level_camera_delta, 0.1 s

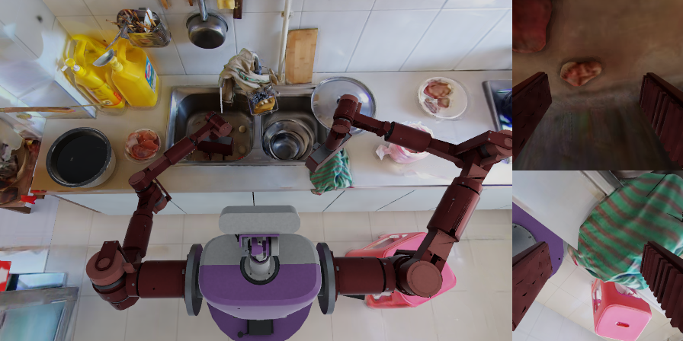R 234 1073 392, 0 100 0, 75 0 66, 59. L -198 1353 518, -4 98 -20, 98 0 -17, 58. Camera 1221, -1 95 32, 100 1 0

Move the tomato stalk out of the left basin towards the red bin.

R500500500500500500499 L496500500500494500501
